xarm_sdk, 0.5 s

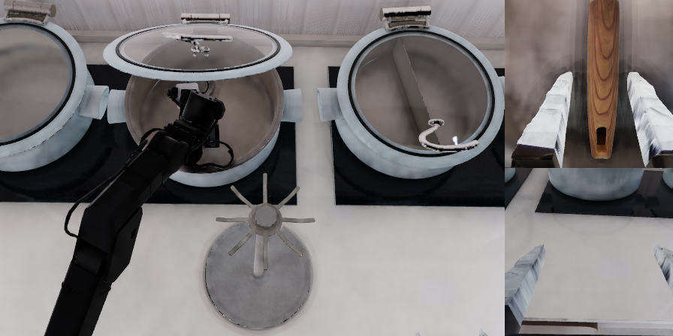R 128 -329 142, 99 1 -15, 1 -100 3, 101. L 545 127 51, 61 4 -79, 7 -100 0, 45. Camera 109 -8 945, 37 1 -93, 3 -100 0
right.set_servo_cartesian([127.9, -329.2, 141.7, 167.4, -81.1, 13.3])
right.set_gripper_position(850)
left.set_servo_cartesian([544.6, 127.1, 50.6, -179.9, -37.4, 4.0])
left.set_gripper_position(383)

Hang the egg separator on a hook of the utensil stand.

right.set_servo_cartesian([127.9, -329.4, 141.8, 167.3, -81.1, 13.3])
left.set_servo_cartesian([544.8, 126.1, 50.5, -180.4, -37.6, 4.2])
left.set_gripper_position(2)
